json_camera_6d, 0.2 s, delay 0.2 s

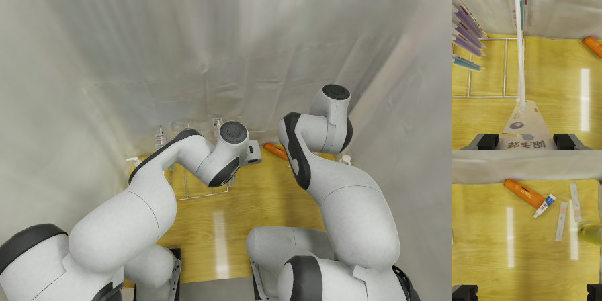R 287 -13 891, 1 49 87, 100 -7 3, 78. L 19 55 888, 0 36 93, 99 -15 6, 40. Camera 1126, -1 -48 -88
{"right": {"position": [0.287, -0.013, 0.891], "rotation": [-0.078, -0.867, 0.493, 0.997, -0.074, 0.029], "gripper": 0.078}, "left": {"position": [0.019, 0.055, 0.888], "rotation": [-0.158, -0.921, 0.356, 0.987, -0.146, 0.061], "gripper": 0.040}}

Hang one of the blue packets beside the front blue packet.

{"right": {"position": [0.287, -0.012, 0.891], "rotation": [-0.080, -0.867, 0.492, 0.997, -0.075, 0.030], "gripper": 0.078}, "left": {"position": [0.016, 0.046, 0.896], "rotation": [-0.156, -0.924, 0.349, 0.988, -0.141, 0.070], "gripper": 0.036}}
